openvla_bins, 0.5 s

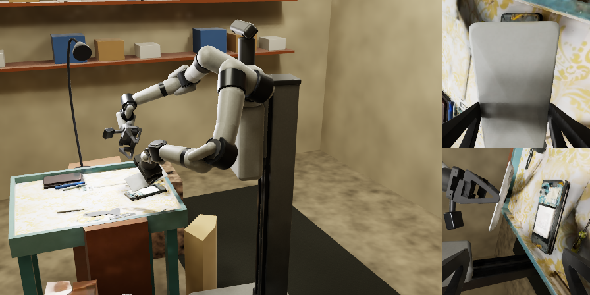R -366 7 1920, 33 67 -66, -39 74 55, 87. L -283 110 1766, -18 58 79, 55 73 -41, 63. Base. Camera 812, 0 -94 -34

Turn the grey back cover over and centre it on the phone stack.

107 121 150 150 82 170 250 129 132 143 65 140 116 149 128 128 128
